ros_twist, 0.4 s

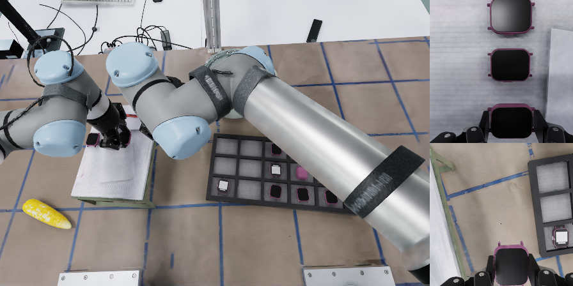R 441 110 230, 0 0 -100, -27 -96 0, 38. L 497 282 173, 0 0 -100, 100 -9 0, 51. Camera 178 -25 813, 41 4 -91, -2 -100 -5

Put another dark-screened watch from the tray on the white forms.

right_twist: {linear: {x: 0.000, y: 0.000, z: 0.000}, angular: {x: 0.00, y: 0.00, z: 0.00}}
right_gripper: {position: 0.019}
left_twist: {linear: {x: -0.001, y: 0.000, z: -0.026}, angular: {x: 0.00, y: 0.00, z: 0.00}}
left_gripper: {position: 0.019}
